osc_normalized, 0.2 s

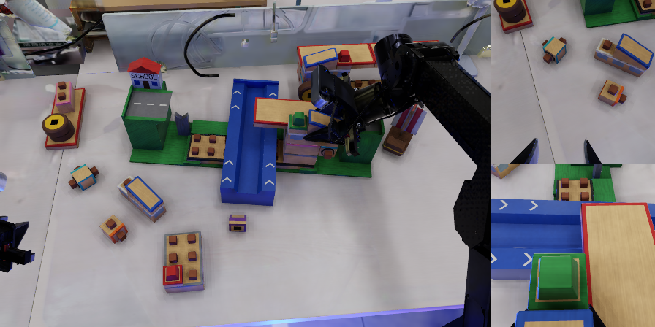R 474 -134 121, 7 77 -63, 100 -9 1, 31. L 259 314 175, 68 -18 -71, -26 -96 0, 31. Camera -2 0 710, 56 -2 -83, -2 -100 1

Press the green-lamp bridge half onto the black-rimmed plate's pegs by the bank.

[-0.005, -0.006, -0.014, 0.016, -0.005, -0.004, 1.00, 0.000, 0.000, 0.000, 0.000, 0.000, 0.000, 0.28]
